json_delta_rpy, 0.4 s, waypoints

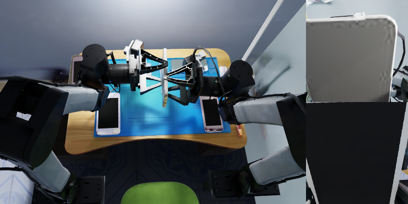R 263 -31 171, 7 100 1, -6 1 -100, 83. L 297 -15 176, -1 -100 -1, 1 -1 100, 97. Camera -10 40 723, 37 -5 -93, -4 -100 3

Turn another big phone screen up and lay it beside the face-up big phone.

{"right": {"position": {"x": -4.3, "y": -13.3, "z": -4.1}, "rotation": {"roll": -4.7, "pitch": -0.8, "yaw": 0.3}, "grip": 0.42}, "left": {"position": {"x": 1.6, "y": 39.2, "z": -4.3}, "rotation": {"roll": 2.3, "pitch": 0.5, "yaw": -0.3}}}
